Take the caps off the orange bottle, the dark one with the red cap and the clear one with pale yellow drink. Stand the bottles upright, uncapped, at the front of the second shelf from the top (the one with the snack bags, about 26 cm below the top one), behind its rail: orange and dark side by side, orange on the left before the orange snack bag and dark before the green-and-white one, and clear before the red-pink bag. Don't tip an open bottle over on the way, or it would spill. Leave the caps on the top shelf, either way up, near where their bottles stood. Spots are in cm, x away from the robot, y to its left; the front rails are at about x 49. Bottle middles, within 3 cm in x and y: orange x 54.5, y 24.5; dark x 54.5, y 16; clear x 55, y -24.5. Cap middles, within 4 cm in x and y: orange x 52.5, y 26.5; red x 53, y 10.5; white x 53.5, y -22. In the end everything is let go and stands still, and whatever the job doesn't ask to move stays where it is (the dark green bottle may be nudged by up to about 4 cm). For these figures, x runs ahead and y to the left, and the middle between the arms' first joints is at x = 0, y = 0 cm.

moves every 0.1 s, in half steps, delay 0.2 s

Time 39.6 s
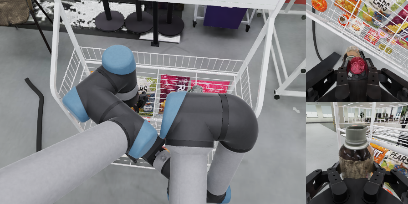C562 R472714330427525564566500575065 L477680337499600500592501538035

R502548513500496500490 L501526544502534499490
R502548513 L500526543502532499490
R502550513498496501490 L500526543502532499490
R502548513 L500526543502532499490
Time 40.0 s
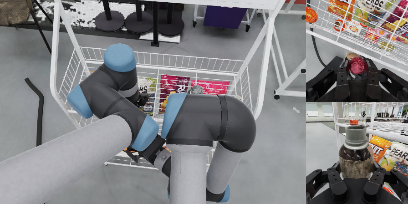C562 R473720331426525563565500576065 L477684341499600500597501525035

R502548513497496500490 L500528543502532499490
R502548513 L500528543502534499490
R502548513499496498490 L500528543502534499490
R502548513 L500528543502534499490
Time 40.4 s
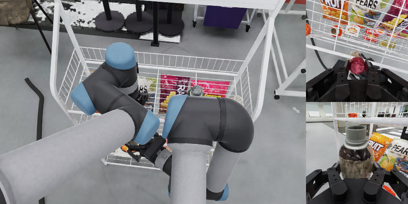C562 R473726333426525562564500577065 L477688346499600500599501511035

R501548514500496500490 L501532537502528499490
R499548516 L501536532502522499490
R499548516500496500490 L502538526502516499490
R499548516 L501540522502512499490
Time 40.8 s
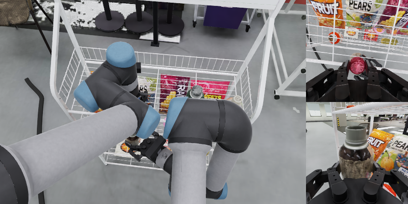C562 R474731335425525561563500578065 L476692350499600500600501498035

R497546520497496500490 L502534516502508499490
R496544521 L502526513
R494542525497496500490 L504518509
R490538530 L502510506
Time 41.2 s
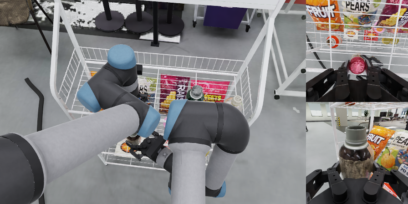C562 R473737337424526560562500579065 L476697352499600500600501493035

R487536530 L504506505
R484534532 L502504503
R484534532 L502502503
R483530533 L501502502500500500519
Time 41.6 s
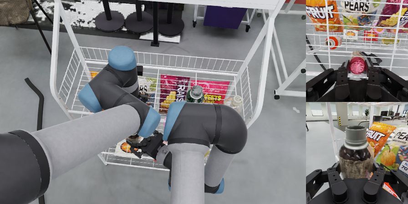C562 R473741341424526559561500579065 L476698352500600500600500493035

R481528534 L501500502500500500519
R478524537 L501494502500500500519
R476522538 L501490502500500500519
R475520539 L501486502502500499519
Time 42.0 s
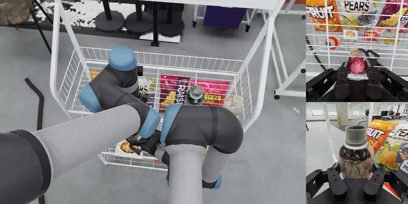C562 R471745345423526559561500579065 L476699352499600500600501493035

R475518539 L502482503502500499506
R476520538 L504478505
R476522538 L505476504
R476522538 L505474504
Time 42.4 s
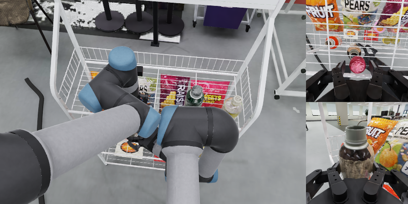C562 R469747350423526559561500579065 L476698352499600499600501493054

R477522535 L505472504
R481528532 L507472502
R485534526 L510470503
R489536521 L511472502
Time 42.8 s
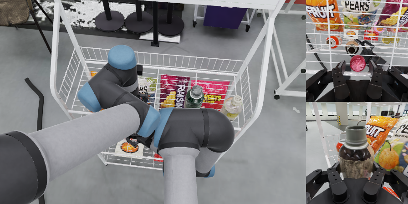C562 R467749355423526559561500579065 L476696351499600499600501493054

R490532513 L511472502
R492528506 L513472500
R494520502 L514474499505502496500
R494516499 L514474499506502495500
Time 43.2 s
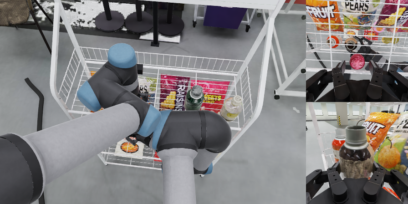C562 R466753357423526559561500579065 L476695351499600499600501493054

R494510499 L516476498510506493500
R494506499 L516478498513508490500
R496504498500498500516 L513482498513510490500
R496502498500498500516 L512484499513510490500
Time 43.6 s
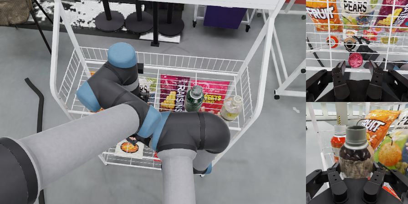C562 R466755358423526559561500579065 L477693351501600501600499491054

R498502497500498500516 L513484498513510490532
R498502497500498500516 L513484498514512489532
R501496494500500500516 L515484496516512488532
R505494494 L516484495519514488532
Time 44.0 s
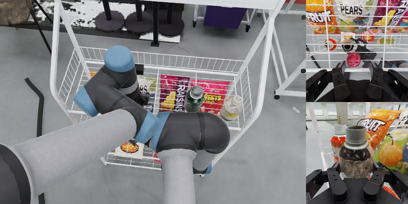C562 R465755358423526559561500580076 L478692350504600506599496487054

R512486489 L516486495519514488524
R518478484 L518486494519514488509
R524470482 L518486494518514487500
R526464481 L518486494519514486500
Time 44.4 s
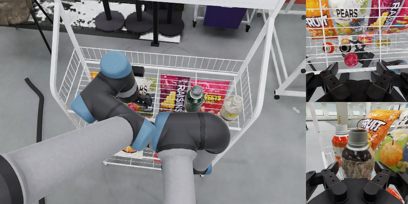C562 R466755356423526559561500579080 L480691349509599512598493481085

R527462479 L518488494518514487500
R527462479 L520488493518514487500
R527462477 L520488493518514487500
R527462477 L518488491518514487500
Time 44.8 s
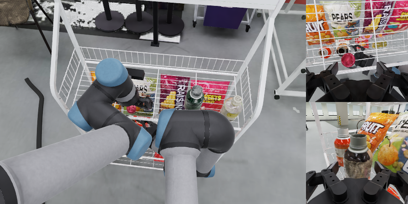C562 R469751354423526559561500579080 L481691349515597518596490475085

R528462474 L518488491518512487500
R528462474 L518490491519512488500
R526464475 L518490491517512490500
R528464474500500500504 L520490493517512490500
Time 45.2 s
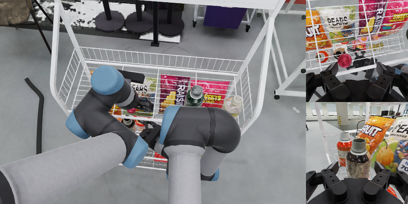C562 R472747351423526559561500579080 L483690347521595523594487470085

R528464474 L520490493516514488500
R527464472500502500500 L520490493518514487500
R527464472 L520490490518514487500
R525464471500504500500 L520492490516514488500
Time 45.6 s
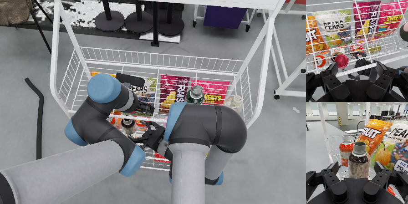C562 R475744348423526559561500579082 L485690346526592528592485464085

R525466471 L518494491516512488500
R525466471 L518494491516512488500
R524466469500504500500 L518496491516512488500
R526466468 L517496490516512488500
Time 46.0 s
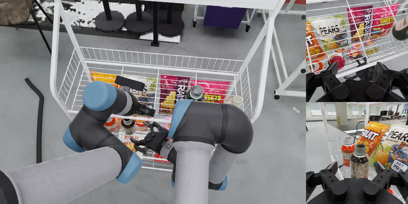C562 R478740344424526560562501579084 L487689345532589532589483458085

R525468466500504500500 L519496488517514490500
R525468466502504499500 L519496488517514490500
R523468467 L517496490516514491500
R523468467502504499500 L517496490514512489500
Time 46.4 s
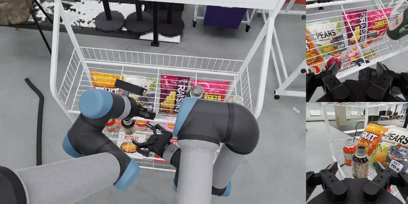C562 R481737340425526561563501578084 L489689344538585536586482452085

R523468467500504500500 L517496490514512489500
R525468466500506500500 L518496491516512488500
R525468466 L520496490516514488500
R525466466 L520494490516514488500
